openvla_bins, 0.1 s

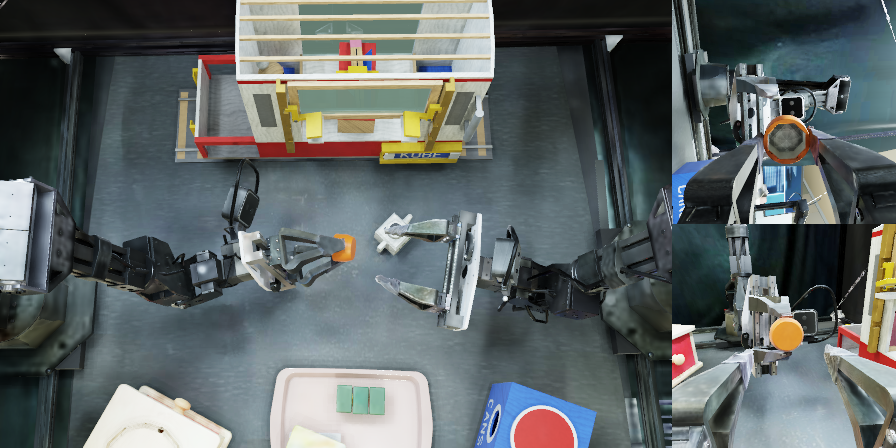R 66 41 827, -96 -22 -16, 17 -95 27, 53. L 5 34 829, 96 -26 -14, -22 -32 -92, 34. Camera 976, 0 -26 -96

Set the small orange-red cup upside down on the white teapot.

128 128 128 128 129 128 229 128 128 128 128 128 128 0
